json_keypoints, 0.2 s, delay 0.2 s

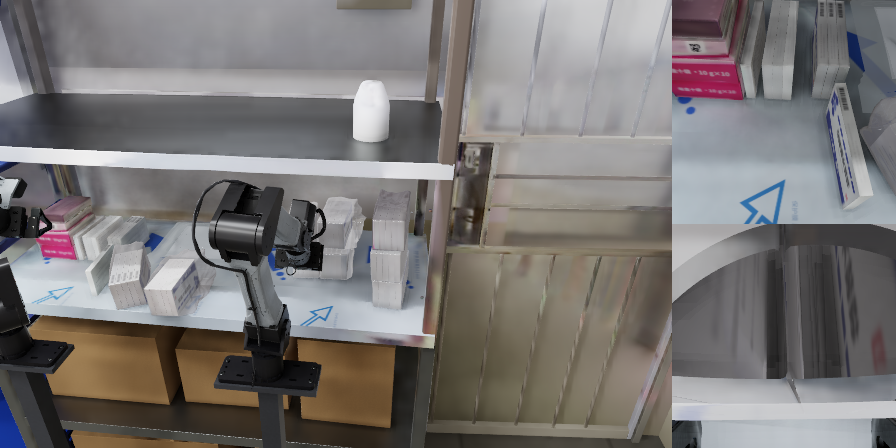R 330 -290 84, 71 10 -70, 8 -100 -6, 70. L 189 325 230, 83 1 -55, 2 -100 2, 98. Camera -750 -506 783, 88 10 -47, 11 -99 0
{"right": {"points": [245.3, -301.7, 168.4, 326.6, -245.4, 86.9, 333.7, -335.0, 81.9]}, "left": {"points": [88.7, 323.7, 296.2, 190.1, 266.0, 230.7, 187.1, 384.1, 228.7]}}

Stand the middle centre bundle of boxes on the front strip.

{"right": {"points": [241.3, -302.5, 204.1, 333.1, -266.9, 131.3, 338.4, -315.6, 130.6]}, "left": {"points": [88.7, 323.8, 296.3, 190.2, 266.0, 230.9, 187.2, 384.2, 228.9]}}
